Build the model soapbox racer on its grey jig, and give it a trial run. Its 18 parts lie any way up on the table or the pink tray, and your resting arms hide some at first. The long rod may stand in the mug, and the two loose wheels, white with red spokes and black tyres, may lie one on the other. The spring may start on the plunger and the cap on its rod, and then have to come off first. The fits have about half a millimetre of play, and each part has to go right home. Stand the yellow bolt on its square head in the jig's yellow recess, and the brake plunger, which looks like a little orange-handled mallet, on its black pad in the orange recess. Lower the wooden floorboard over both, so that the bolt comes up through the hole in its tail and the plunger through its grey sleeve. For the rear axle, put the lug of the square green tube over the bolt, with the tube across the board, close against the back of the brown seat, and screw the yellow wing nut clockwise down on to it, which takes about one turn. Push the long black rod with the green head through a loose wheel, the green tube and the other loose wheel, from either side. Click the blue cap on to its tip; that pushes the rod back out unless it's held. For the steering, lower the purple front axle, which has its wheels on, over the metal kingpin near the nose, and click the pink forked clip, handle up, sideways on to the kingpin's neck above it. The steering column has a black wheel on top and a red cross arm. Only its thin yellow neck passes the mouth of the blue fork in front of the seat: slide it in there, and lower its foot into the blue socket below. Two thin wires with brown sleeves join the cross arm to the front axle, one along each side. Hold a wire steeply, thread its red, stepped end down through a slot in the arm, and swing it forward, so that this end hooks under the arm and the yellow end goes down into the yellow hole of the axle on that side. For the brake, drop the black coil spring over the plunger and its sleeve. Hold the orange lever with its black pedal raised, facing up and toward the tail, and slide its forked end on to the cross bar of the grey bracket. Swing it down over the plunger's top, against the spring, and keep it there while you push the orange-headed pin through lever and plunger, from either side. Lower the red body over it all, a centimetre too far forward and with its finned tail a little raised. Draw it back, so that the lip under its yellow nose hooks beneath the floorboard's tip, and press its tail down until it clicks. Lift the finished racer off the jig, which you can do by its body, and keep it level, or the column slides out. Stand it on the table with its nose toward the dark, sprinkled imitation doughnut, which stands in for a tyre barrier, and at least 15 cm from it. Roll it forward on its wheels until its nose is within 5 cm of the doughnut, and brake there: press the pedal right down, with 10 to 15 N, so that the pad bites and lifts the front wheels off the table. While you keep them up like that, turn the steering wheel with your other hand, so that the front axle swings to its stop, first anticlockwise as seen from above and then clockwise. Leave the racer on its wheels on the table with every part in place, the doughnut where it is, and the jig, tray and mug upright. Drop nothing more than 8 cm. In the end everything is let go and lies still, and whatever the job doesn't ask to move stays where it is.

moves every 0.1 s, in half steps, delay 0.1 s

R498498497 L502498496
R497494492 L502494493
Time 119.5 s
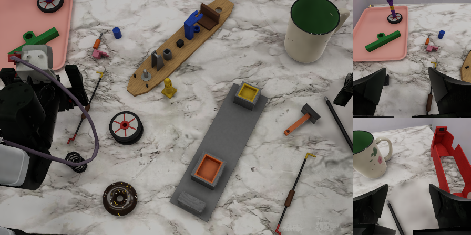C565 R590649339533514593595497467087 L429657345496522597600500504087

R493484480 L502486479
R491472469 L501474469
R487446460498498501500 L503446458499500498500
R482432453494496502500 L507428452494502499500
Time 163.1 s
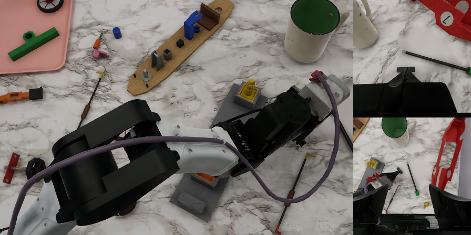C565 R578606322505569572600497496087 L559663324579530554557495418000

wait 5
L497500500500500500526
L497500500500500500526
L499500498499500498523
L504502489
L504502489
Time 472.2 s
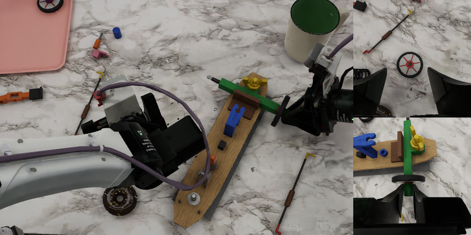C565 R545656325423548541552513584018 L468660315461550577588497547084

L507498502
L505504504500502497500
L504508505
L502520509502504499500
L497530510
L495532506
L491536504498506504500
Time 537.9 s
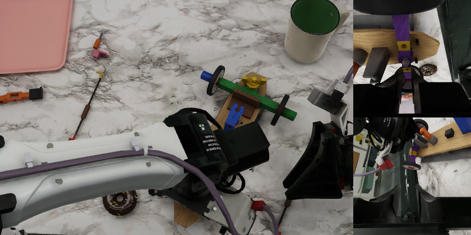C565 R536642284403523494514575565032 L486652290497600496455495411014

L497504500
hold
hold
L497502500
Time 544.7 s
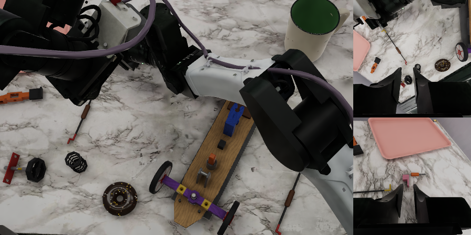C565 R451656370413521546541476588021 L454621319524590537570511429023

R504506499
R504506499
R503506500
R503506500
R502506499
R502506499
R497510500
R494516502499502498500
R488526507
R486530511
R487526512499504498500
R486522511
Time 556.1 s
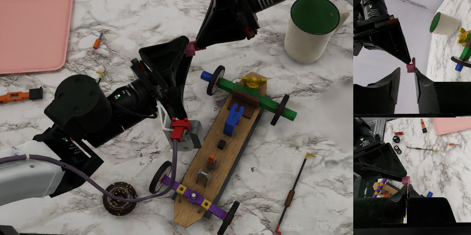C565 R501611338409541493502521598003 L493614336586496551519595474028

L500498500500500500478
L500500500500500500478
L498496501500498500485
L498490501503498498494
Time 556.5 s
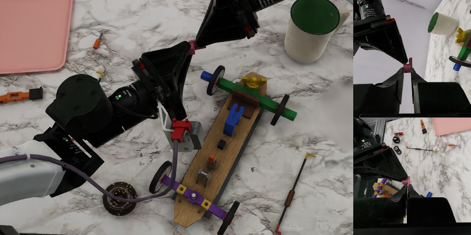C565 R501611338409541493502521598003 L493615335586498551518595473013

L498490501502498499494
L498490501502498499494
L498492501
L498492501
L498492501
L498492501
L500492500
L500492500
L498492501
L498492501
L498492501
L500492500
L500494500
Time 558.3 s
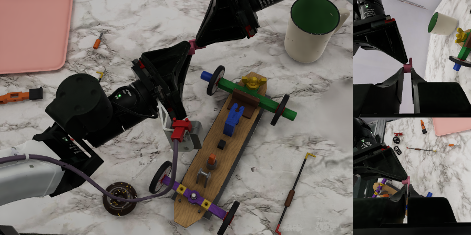C565 R501611338409541493502521598008 L493613336586497551519595474013

L500514497
L500536497492502506490
L500538497492502506490
R498494501 L500536497492502506490
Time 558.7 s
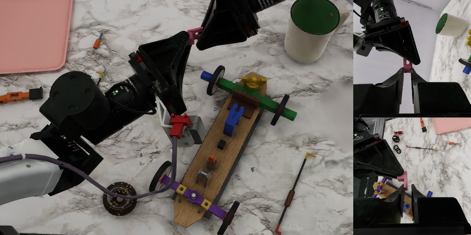C565 R501612338410542493503522598013 L493609336585492552522595478013

R498494501 L502536496492502506490
R507486502 L500536497492502506490
R512478503 L500532497492500506490
R522466499501500502500 L500520490492500503490
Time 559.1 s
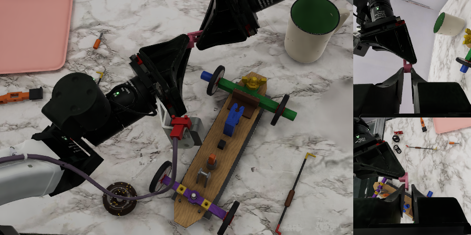C565 R501611338410542493503522597013 L493612336585495552521595476013

R532460493496500501500 L501508482490500500490
R533456470485504496500 L496504465479494496490
R531454449475508494500 L493500445470492490490
R522460413459516489500 L486492418452484483490
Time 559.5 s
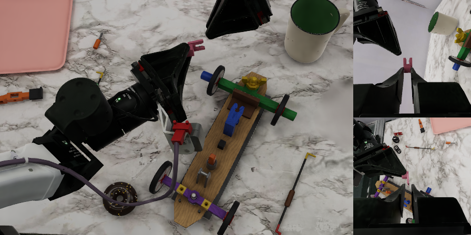C565 R506606338410543495506523597013 L493614333585498552520594472013

R519456386445522484500 L476496408439476479490
R521452362433532478500 L468508399420466478490
R516456345424536472500 L461528399406460478490
R513474342412542466500 L455544404394454482490
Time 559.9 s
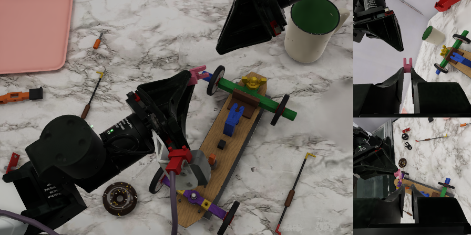C565 R509601326413548493518545587013 L494610315583500555532582452013

R515492348405546464500 L452540411388450482490
R517516360404548462500 L450538415393446481490
R517530367407546463500 L446546413397446480490
R515558381419542469500 L446578415408450484490
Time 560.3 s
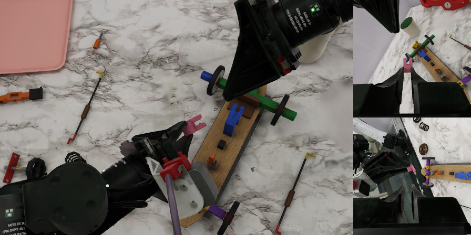C565 R510599304419557487541571557013 L493614295576522561547547425013

R512580393431536472500 L448598421419454486490
R508612411448530477500 L453616431435458487490
R501630432464524485500 L460626437446464485490
R497636447476520491500 L465632451457468490490
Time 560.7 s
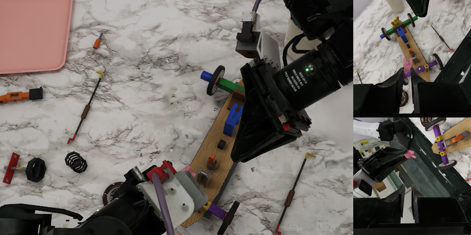C565 R513612286426563476560578519013 L489627278569541560561514422013

R494632459482518493500 L473622461466472491490
R492604473493514498500 L490586480474476489490
R490582480498510501500 L502560493482480486490
R490554490504508502500 L516534508489484486490
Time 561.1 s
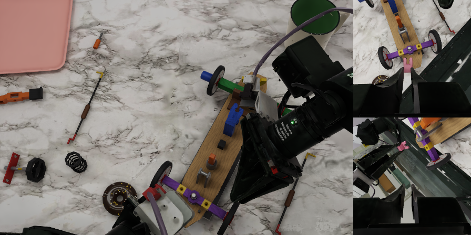C565 R514632277428564472566575501013 L485646270562552559568502426013

R492536493505506504500 L522520516495488486490
R492518496508502504500 L522508519497492490490
R496510495507502502500 L519504516498494491490
R497506492507500502500 L514498509500498493490
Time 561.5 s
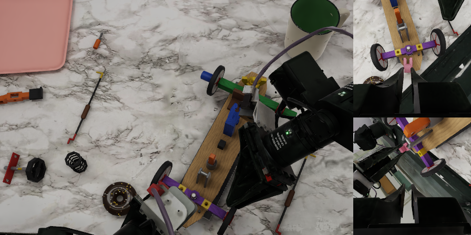C565 R513637277427563474566575498013 L487651272561552560571497430013

R500506490 L508498504
R502506489 L502498503
R502506486 L500498503
R503504488
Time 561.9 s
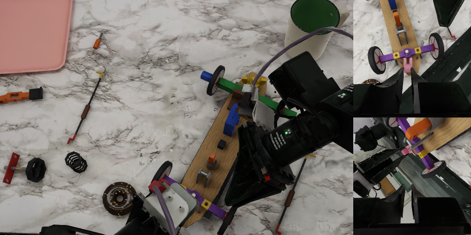C565 R513638277427563475566576499013 L489651272562550560572495431013

R501502494 L498498504
L498500504
hold
hold
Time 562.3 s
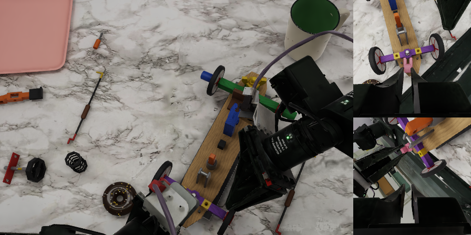C565 R513638276427563476565576501013 L489651272562550560572495431013

hold
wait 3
L501500502
L502500503502500499490
L504502505
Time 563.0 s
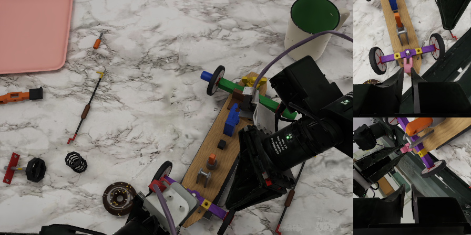C565 R513638276427564476565576501013 L489651272562550561572496431013

L505502504
L505504504
L505506504
L504506502
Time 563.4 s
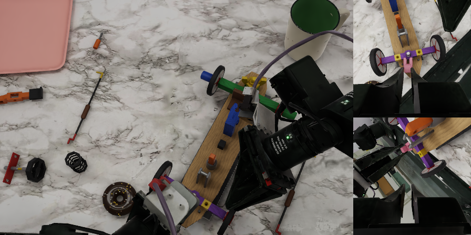C565 R513638276427564476565576501013 L489651273562549561572495431013

L504506502
L504504499
L503504500
hold
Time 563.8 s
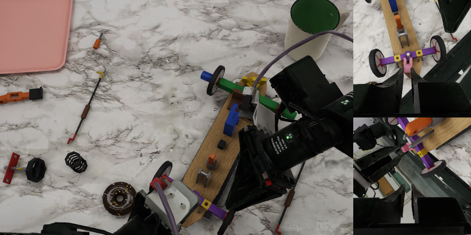C565 R513638276427564476565576501013 L490651274562549561572495431013

hold
hold
hold
hold
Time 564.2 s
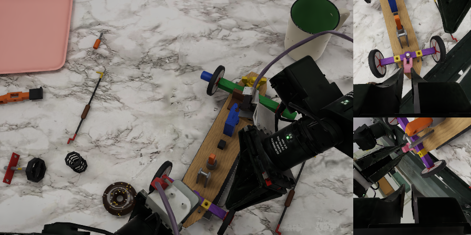C565 R513638276427564476565576501013 L490652274562549561572495430013

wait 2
L500502500
L502502503
L504502505
L506504505
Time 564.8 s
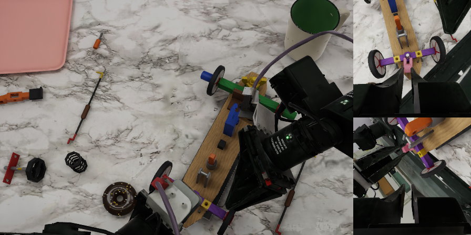C565 R513638276427564476565576501013 L490652274562549561572495431013

L506502505
L508502507
L509502508
L510502510
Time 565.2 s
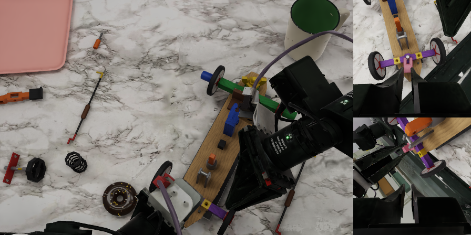C565 R513638276427564476565576501013 L491652275563548561572495431013

L509502508
L508502507
L508502507
L506502505
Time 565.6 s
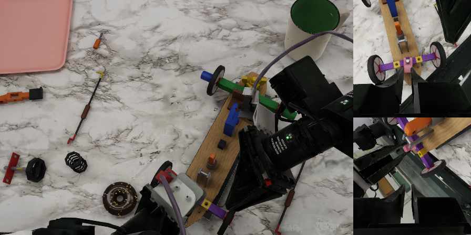C565 R513638276427564476565576501013 L493652276563548562572494431013

L504502502
L502502503
L502502503
L502502503
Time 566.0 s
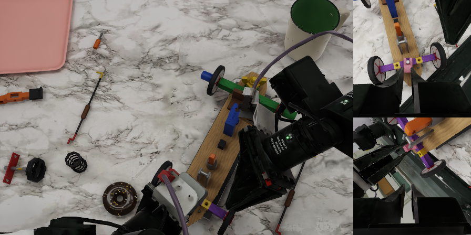C565 R513638276427564476565576501013 L493652276563548561572495430013

L502502503
L502502503
L502502503
L502502503
L502502503
L502502503
L502502503
L502502503
L502502503
L502502503
R505500506 L502502503497500502514
R510500513502502503500 L502502503497500502514
R521500532508504507500 L504502502497500502513
R532498549514504512500 L505494496
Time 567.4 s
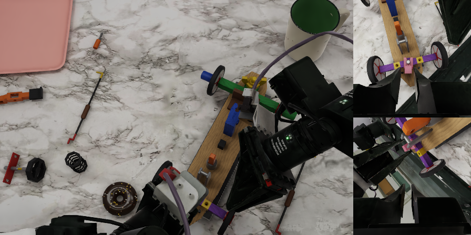C565 R514638276427564476566575501013 L493653277562549561572495430025

R551496574522506519500 L502480493
R564492592531504524500 L500468490
R576484613539502531500 L499446488501500494505
R580474630549500535500 L496426485501500492505
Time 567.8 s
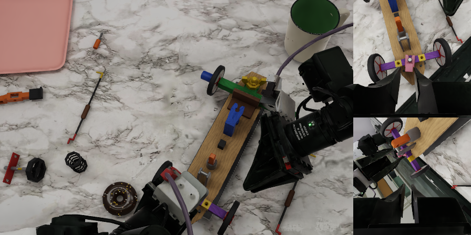C565 R523641287423562485562578500013 L491653277561552560572497430027

R577476625551498537500 L494408485500500493509
R572480611549496535500 L486402491500498497506
R553486583540496530500 L461410505497502510510
R537490565534496525500 L439424516496508521506
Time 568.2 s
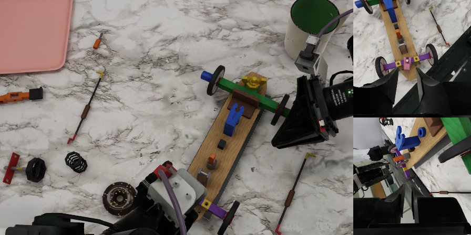C565 R536642306415553499552584512013 L492641275564550558570495428037

R517490540526496518500 L399450526490524540510
R506490528521496514500 L371470532486538558506
R500486520516498511500 L345494527480556573510
R500482520512498509500 L332510517476572584506
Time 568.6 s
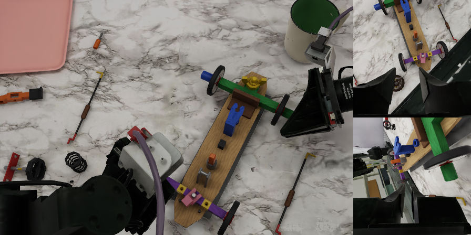C565 R539644310412547502547586521013 L478630282559560554567501426048

R499482518510500507500 L325522504469582589509
R499480518509500508500 L328522495465590587506
R499480518508502507500 L333518491460594583509
R499480518508502507500 L334514493459596581506
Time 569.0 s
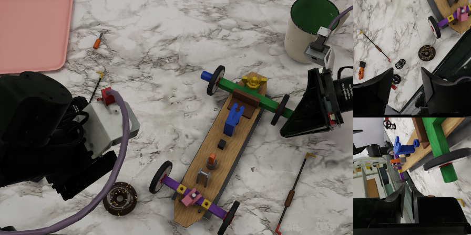C565 R539644310412547501546586523013 L450627293537586534548514413058

R499482516506502505500 L345518494460592573500
R501486512504502505500 L358522497464586565500
R502492506 L388546497474572552500
R501496502 L408568502480558543500
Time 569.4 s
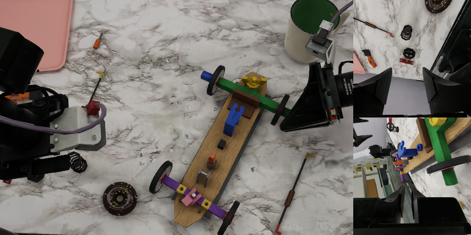C565 R539642312410544503544586525013 L427629298511599506512505401063

L440598497487542530500
L463616498492528519500
L482606506500516510500
L494586515505510504500
